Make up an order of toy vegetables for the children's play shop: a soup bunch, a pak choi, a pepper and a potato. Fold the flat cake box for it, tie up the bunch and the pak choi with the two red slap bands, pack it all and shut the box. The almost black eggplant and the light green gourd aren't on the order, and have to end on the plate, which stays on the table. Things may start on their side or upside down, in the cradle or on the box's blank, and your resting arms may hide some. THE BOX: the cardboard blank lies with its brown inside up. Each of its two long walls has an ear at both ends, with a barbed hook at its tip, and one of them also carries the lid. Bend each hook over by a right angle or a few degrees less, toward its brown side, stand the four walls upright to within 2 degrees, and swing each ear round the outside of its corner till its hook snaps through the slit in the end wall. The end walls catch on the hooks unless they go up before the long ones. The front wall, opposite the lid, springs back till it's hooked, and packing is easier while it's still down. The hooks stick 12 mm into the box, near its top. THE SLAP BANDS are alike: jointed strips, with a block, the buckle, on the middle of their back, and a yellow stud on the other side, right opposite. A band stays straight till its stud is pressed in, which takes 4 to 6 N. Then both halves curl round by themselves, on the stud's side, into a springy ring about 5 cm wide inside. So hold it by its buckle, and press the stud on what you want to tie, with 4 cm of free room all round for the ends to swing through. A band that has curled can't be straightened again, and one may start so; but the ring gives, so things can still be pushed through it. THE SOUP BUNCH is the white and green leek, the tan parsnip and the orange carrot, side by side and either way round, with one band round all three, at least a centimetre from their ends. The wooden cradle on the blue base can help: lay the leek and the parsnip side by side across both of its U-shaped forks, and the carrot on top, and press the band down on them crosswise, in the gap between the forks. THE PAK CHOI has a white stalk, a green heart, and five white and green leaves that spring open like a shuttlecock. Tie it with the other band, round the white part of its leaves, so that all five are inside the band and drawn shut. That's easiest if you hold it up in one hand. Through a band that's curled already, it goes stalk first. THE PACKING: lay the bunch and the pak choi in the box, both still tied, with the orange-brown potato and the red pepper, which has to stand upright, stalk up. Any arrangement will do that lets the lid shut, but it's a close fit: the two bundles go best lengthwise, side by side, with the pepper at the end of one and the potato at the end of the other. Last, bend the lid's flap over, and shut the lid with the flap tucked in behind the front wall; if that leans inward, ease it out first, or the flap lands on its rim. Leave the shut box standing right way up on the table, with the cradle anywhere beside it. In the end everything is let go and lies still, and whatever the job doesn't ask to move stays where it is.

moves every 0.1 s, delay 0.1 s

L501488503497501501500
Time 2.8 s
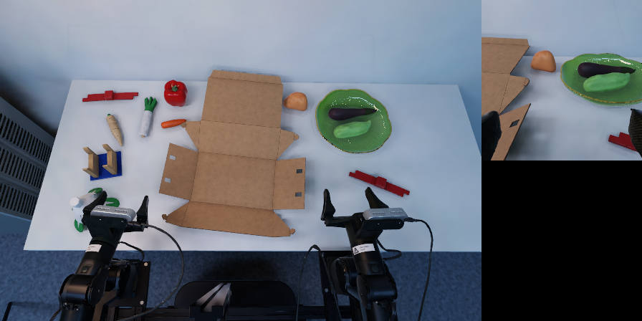C569 R572671296495525597600500505100 L432677292510539591401500510100

L502475505495501501500
L505455517490502502500
L507441528487503503500
L510439545485503504500
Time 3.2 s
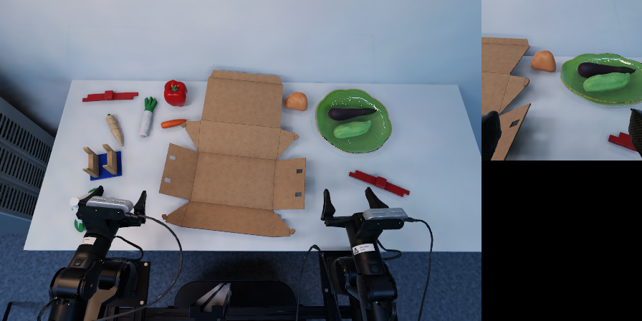C569 R572671296495525597600500505100 L433665296510549587401499512100

L512442556484504504500
L514457568483505505500
L515468574483505505500
L516485579483504504500
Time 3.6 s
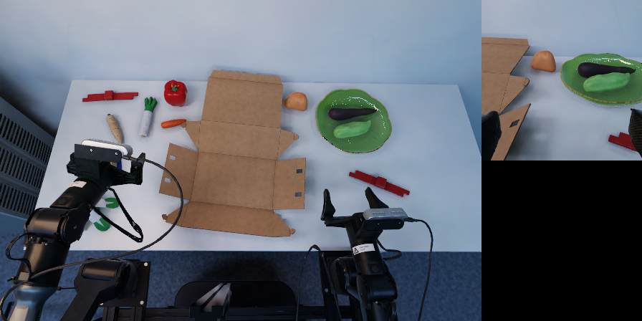C569 R572671296495525597600500505100 L436648317510564576402496517100

L517496581484504503500
L518510580485504503500
L518520579485505504500
L518531575486504503500
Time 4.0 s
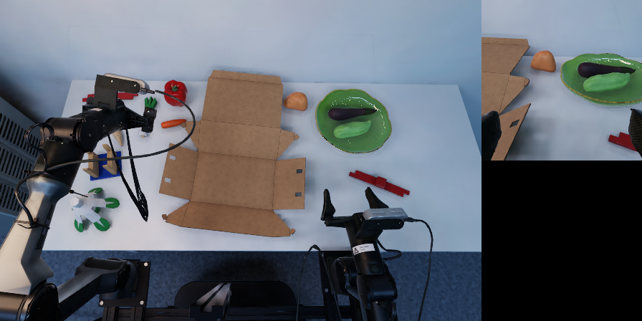C569 R572671296495525597600500505100 L441649344510577562402497520100

L518539572486504504500
L517549565487504504500
L516555559487505504500
L513554547489504503500
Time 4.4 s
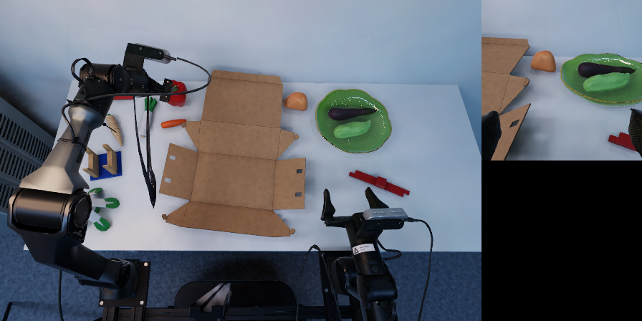C569 R572671296495525597600500505100 L446665368510587549403497524100

L512551538491504502500
L509540525494503502500
L508531518497502501500
L506516509
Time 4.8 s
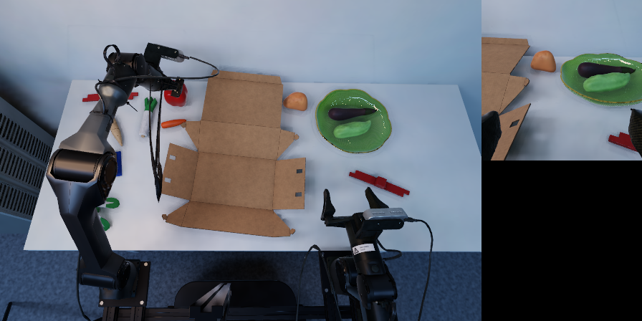C569 R572671296495525597600500505100 L448681378509591541404498527100

L505505505
L505498504
L505496504
L504497503
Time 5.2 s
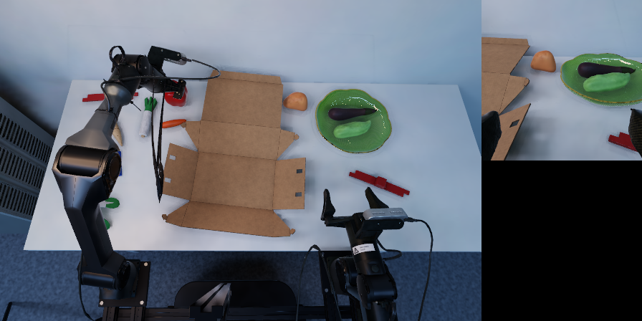C569 R572671296495525597600500505100 L448683378509591540404498527100

L504498503
L504498503
L504498502
L504498502
L504498502
L504498502
L504498502
L504498502
L503498502
L503498502
L503498502
L503498502
L503499502
L502499502
hold
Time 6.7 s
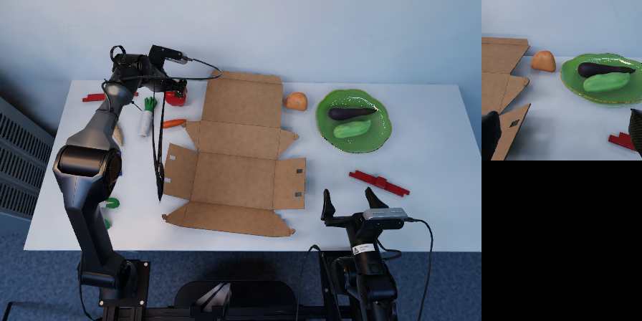C569 R572671296495525597600500505100 L449683379509591541404498528100

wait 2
L502510504
L503519508498500500500
L504530511497500501500
L504536513496501501500
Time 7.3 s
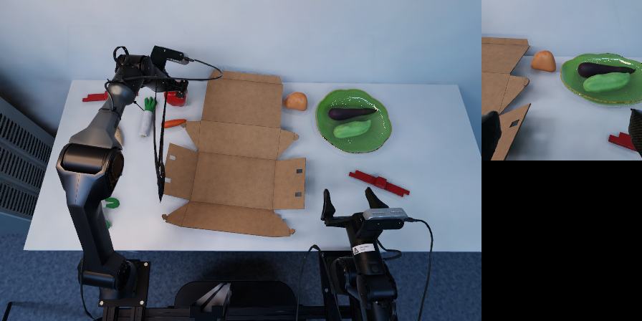C569 R572671296495525597600500505100 L449687381509591540404498528100

L504531510497501501500
L503525509497501500500
L502518507
L502515507
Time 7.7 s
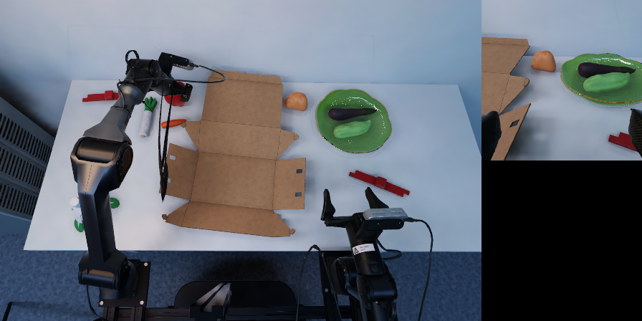C569 R572671296495525597600500505100 L450697384509593536404498529100

L502513505498500500500
L502511505
L502507502
L501503498
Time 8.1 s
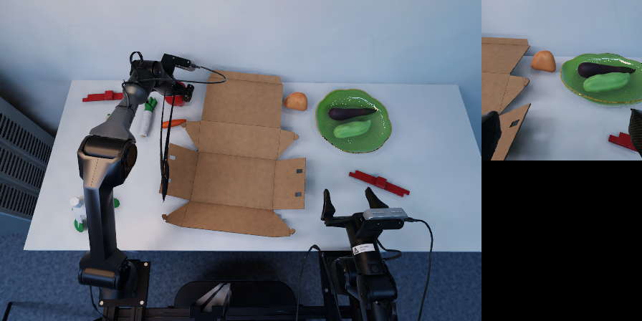C569 R572671296495525597600500505100 L451701386509593536404498529100

L501501497499500500460
L500500498499500500460
L500501497499500500460
L500500497499500500460
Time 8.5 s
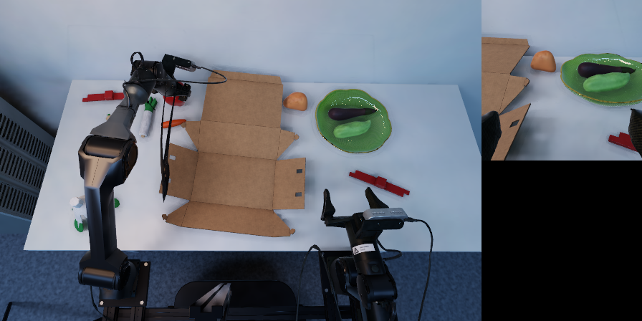C569 R572671296495525597600500505100 L451701386509593536404498529073

L500500498499500500460
L500500498499500500460
L500500497
L500495497
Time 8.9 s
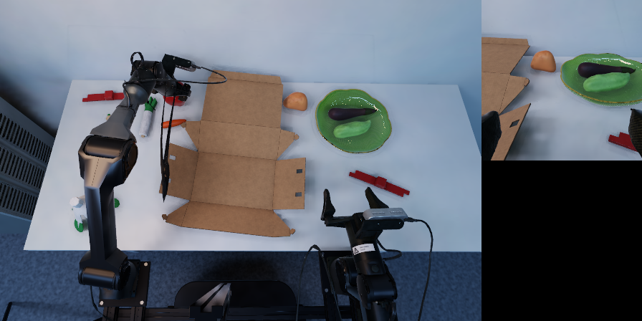C569 R572671296495525597600500505100 L451701386509593536404498529073

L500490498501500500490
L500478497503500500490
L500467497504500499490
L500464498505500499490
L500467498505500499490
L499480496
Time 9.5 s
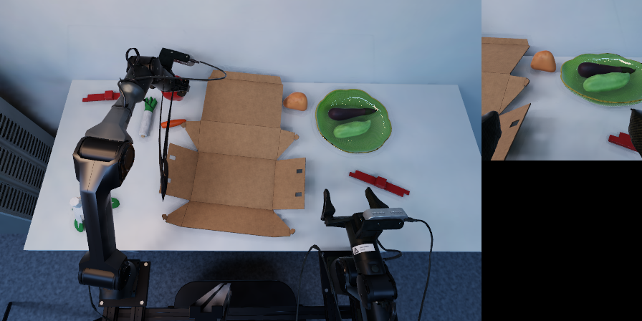C569 R572671296495525597600500505100 L451692387510591541404497529073

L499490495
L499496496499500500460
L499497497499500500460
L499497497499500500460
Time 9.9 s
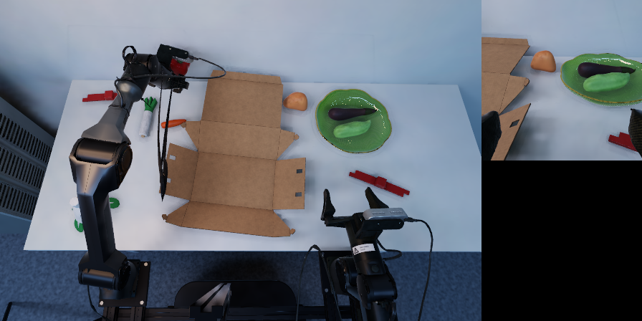C569 R572671296495525597600500505100 L451690387510590542404497529035

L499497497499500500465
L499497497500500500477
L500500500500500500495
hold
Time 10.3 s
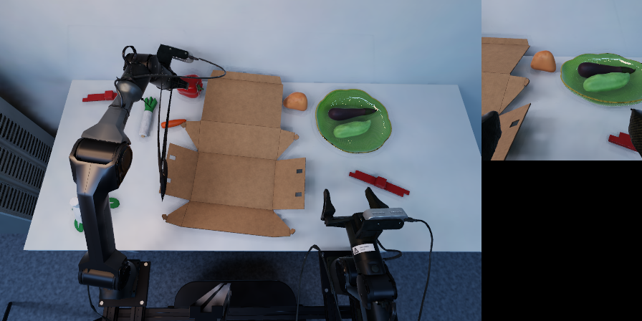C569 R572671296495525597600500505100 L451690386510590542404497529000

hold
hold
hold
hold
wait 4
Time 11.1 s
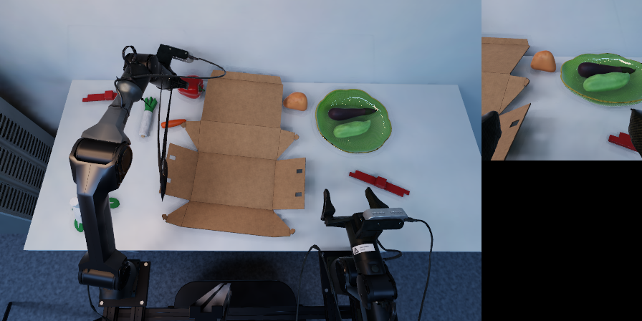C569 R572671296495525597600500505100 L451690386510590542404497529000

hold
hold
hold
hold
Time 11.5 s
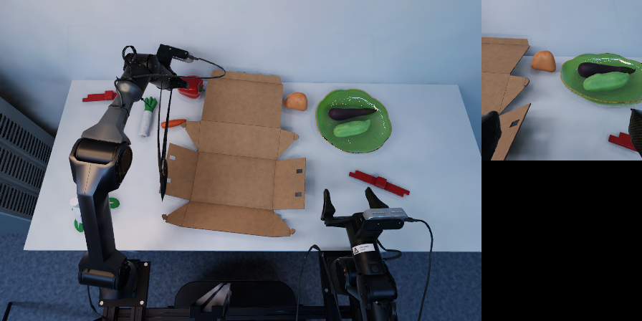C569 R572671296495525597600500505100 L451690386510590542404497529000

L508501510505501500500
L516501521510503500500
L530500534519505499500
L540498541525506498500
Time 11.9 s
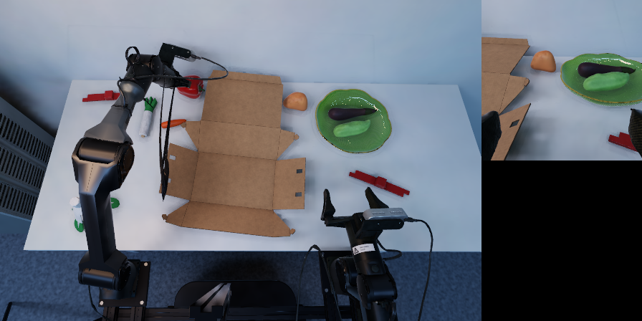C569 R572671296495525597600500505100 L455690391512586549405495531000

L539498536524506498500
L533500527520506499500
L519508511512504500500
L507514501506502500500
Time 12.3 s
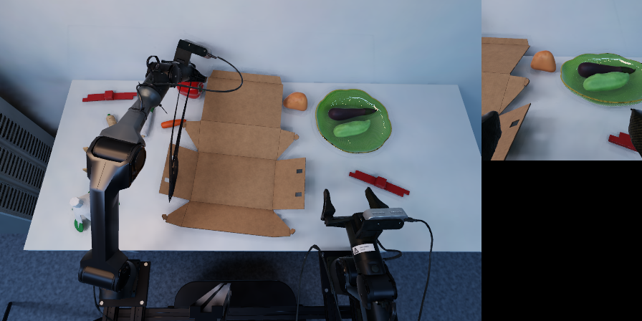C569 R572671296495525597600500505100 L467690402517572567407489535000

L499516494500501501500
L497514491497500501500
L495507487496500502500
L493505483494499502500
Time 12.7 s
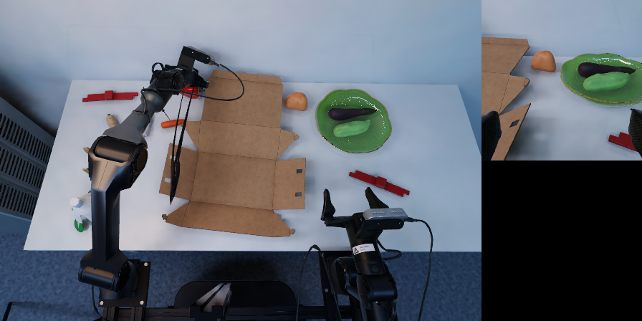C569 R572671296495525597600500505100 L467694400517572567408488536000

L491504478492499502500
L489503475491499502500
L487503473491499502500
L486502474492498502500
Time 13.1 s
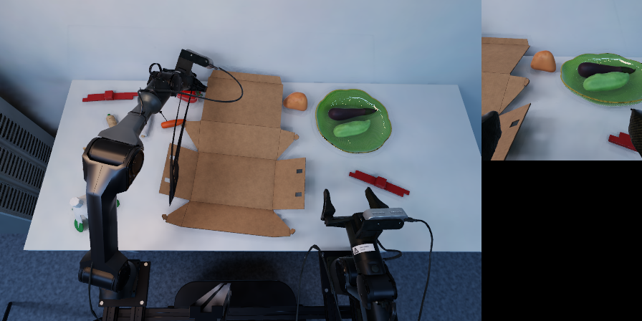C569 R572671296495525597600500505100 L465694393516577562408489537000

L485503475492498502500
L484504475492498502500
L483505477493498501500
L482506478493497501500
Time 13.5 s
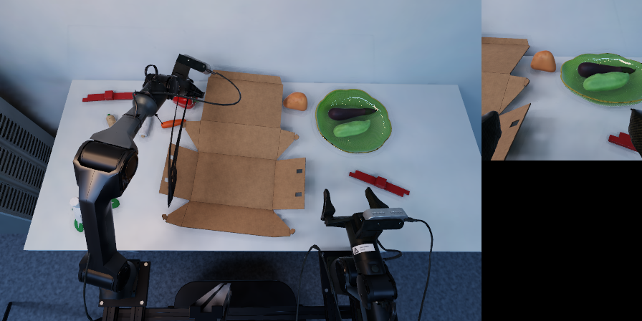C569 R572672296495525597600500505100 L462693386514581557408490537000

L483508480494497502500
L484509481494497501500
L485510482494498501500
L485511482494498501500
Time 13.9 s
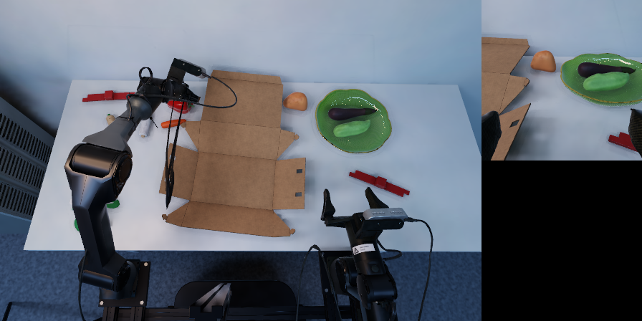C569 R572671296495525597600500505100 L459693382513583554407490536000

L486502485495498501500
L488494487496498501500
L493489487496494499514
L497486487495491497509
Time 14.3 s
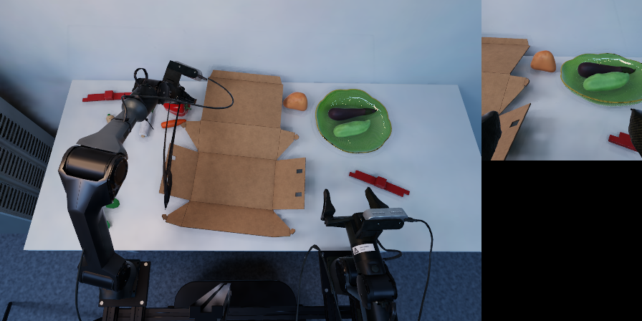C569 R572671296495525597600500505100 L457692378511585552407491535003

L504492486493479494524
L510500485491470492518
L514502485493462492531
L513502486495458493522
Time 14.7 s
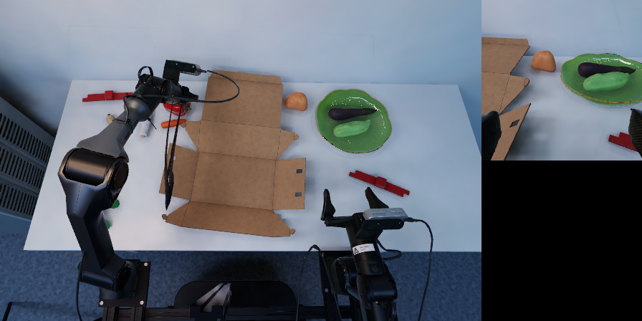C569 R572672296495525597600500505100 L460690375504588548400500508036

L508502489499456493531
L505500491502455494521
L503495494507455494529
L502491496511456494519
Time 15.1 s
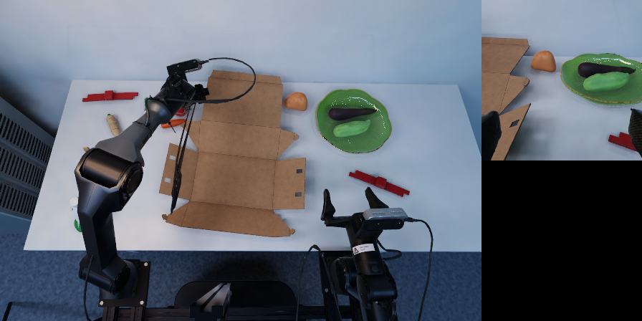C569 R572672296495525597600500505100 L464689372487588546408507461075

L501491499514461495524
L499492501515466495516
L494502505510477497509
L490511508506485499500
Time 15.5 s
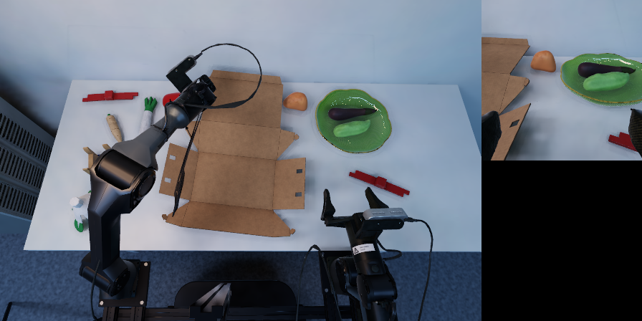C569 R572671296495525597600500505100 L465686373473581552430521432099

L490511507502493501500
L492508504501496501500
L493502502
L494500501
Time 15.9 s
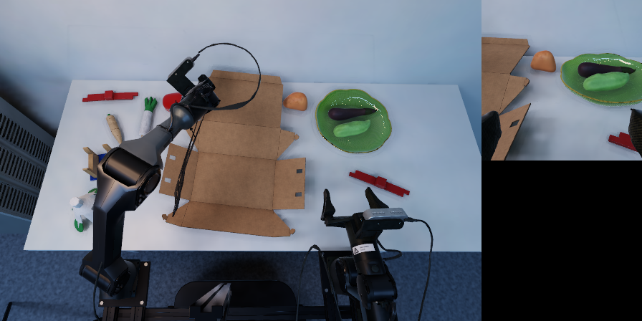C569 R572672296495525597600500505100 L465689374471580552433521429099

L495500501
L495500501
L495500501
L494500501
L494500501
L494500501
L495500501
L495500501
L496500501
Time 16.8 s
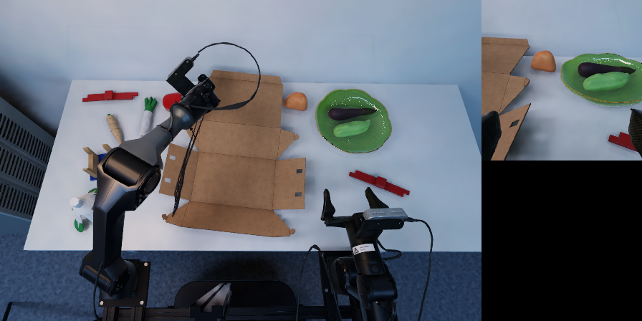C569 R572672296495525597600500505100 L464689374470580552433522429099

L496501500
L496501500
L496501500
L496501500
L496501500
L497501500
L498501500
hold
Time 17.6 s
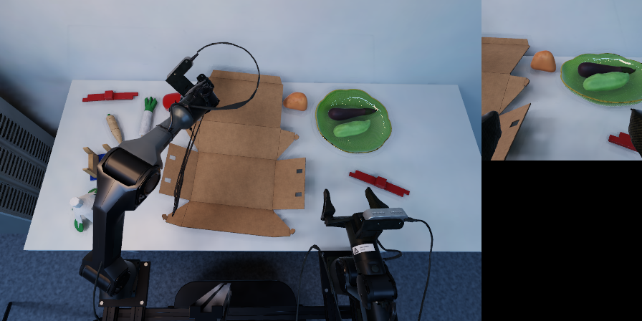C569 R572672296495525597600500505100 L464689374470580552434522428099

hold
L492507500495495499500
L486513499491490498500
L481521501488487497500
L478528500485486497500
